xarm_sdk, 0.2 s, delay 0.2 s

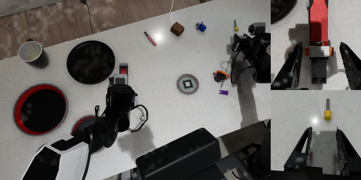R 434 -549 38, 81 -39 -43, -44 -90 0, 34. L 399 6 69, 65 -28 -71, -40 -92 0, 53. Camera 186 51 718, 29 -13 -95, -41 -91 0
right.set_servo_cartesian([434.0, -549.2, 37.8, -179.4, -64.3, -26.4])
right.set_gripper_position(287)
left.set_servo_cartesian([399.5, 5.8, 69.2, -179.6, -44.9, -23.7])
left.set_gripper_position(448)

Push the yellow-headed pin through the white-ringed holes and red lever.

right.set_servo_cartesian([442.8, -560.8, 30.4, -180.4, -64.6, -27.0])
right.set_gripper_position(292)
left.set_servo_cartesian([399.5, 5.8, 69.1, -179.7, -45.0, -23.8])
left.set_gripper_position(452)
